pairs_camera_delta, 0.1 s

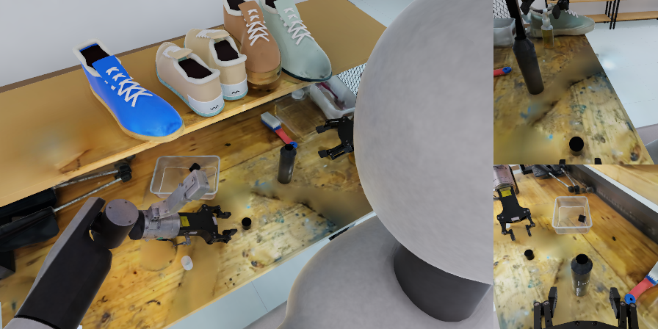R 181 -56 730, -87 24 43, 7 -80 59, 68. L -46 139 729, 77 11 63, 34 76 -56, 38. Camera 724, 0 -59 -81

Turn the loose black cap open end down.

R: position x=+0 y=+0 z=+0 rotation rx=+0.0 ry=+0.0 rz=+0.1 grip=+1 | L: position x=+28 y=+2 z=+29 rotation rx=+0.1 ry=-0.3 rz=-0.2 grip=-1
